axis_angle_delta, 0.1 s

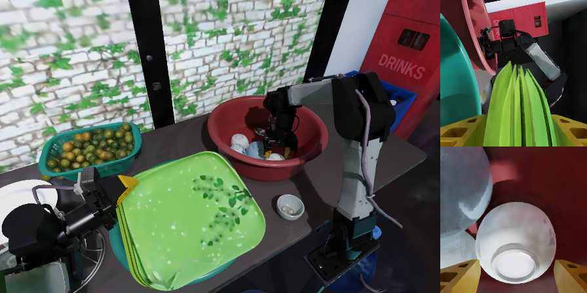R 351 -359 59, -1 1 -100, -49 -87 0, 57. L 283 129 237, 21 -98 5, -17 2 99, 47. Camera -87 117 651, 65 -36 -67, -48 -88 0

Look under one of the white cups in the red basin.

right position: -0.1 0.2 -0.3; rotation: -0.07 0.15 0.99 0.7; gripper: 5.6
left rotation: -0.61 0.71 0.36 0.1; gripper: 0.2
